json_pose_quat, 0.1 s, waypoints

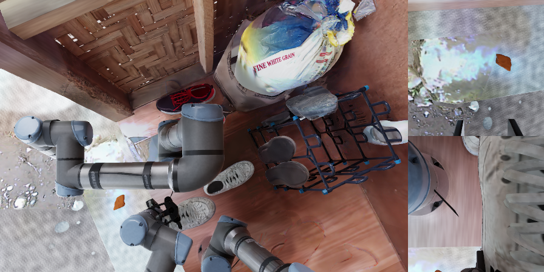R -83 84 291, 8 -9 -99, 3 -100 9, 6. L -311 420 274, -15 -22 -96, -5 -97 23, 43. Camera 143 207 1368, 3 7 -100, 90 -43 0
{"right": {"position": [-0.083, 0.084, 0.291], "rotation": [0.045, 0.998, 0.017, 0.039], "gripper": 0.006}, "left": {"position": [-0.311, 0.420, 0.274], "rotation": [0.114, 0.990, -0.035, -0.070], "gripper": 0.043}}

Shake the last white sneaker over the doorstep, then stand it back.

{"right": {"position": [-0.188, 0.102, 0.231], "rotation": [0.075, 0.982, 0.063, 0.164], "gripper": 0.000}, "left": {"rotation": [0.114, 0.990, -0.037, -0.069], "gripper": 0.044}}
